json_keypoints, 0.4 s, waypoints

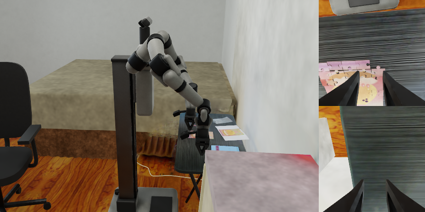R 345 -366 81, 1 0 -100, 5 100 0, 28. L 304 40 33, -1 -1 -100, 12 99 -1, 30. Base. Camera 208 -1732 822, -5 94 -34, 100 6 0
{"right": {"points": [343.6, -366.5, 201.3, 343.3, -390.2, 81.3, 345.8, -342.4, 81.4]}, "left": {"points": [304.4, 41.0, 152.5, 306.6, 65.2, 32.3, 300.7, 15.0, 32.7]}, "base": [0.0, 0.0, 0.000]}

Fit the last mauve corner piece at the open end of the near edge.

{"right": {"points": [343.6, -366.6, 201.1, 343.2, -389.8, 81.0, 345.6, -342.7, 81.2]}, "left": {"points": [337.6, 146.9, 154.1, 348.8, 169.7, 34.1, 326.8, 123.5, 34.2]}, "base": [0.0, 0.0, 0.001]}
